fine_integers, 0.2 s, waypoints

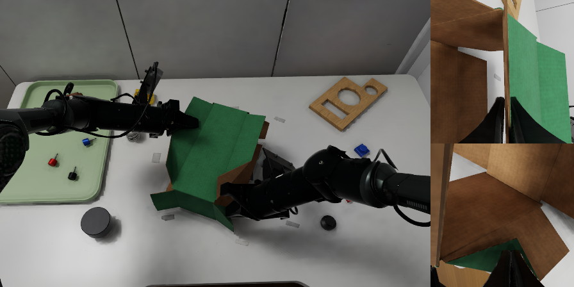R 215 -38 98, 5 64 -76, -7 -76 -65, 0. L 405 37 134, 16 -91 -39, -19 -41 89, 3. Camera -1 -2 698, 53 -1 -85, -2 -100 0
21475,-3849,9753,-24378,1148,-304,0,40533,3714,13405,19788,-859,2835,251

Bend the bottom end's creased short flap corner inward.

21361,-5188,10778,-24374,1126,-298,56,40536,3716,13409,19788,-858,2836,0
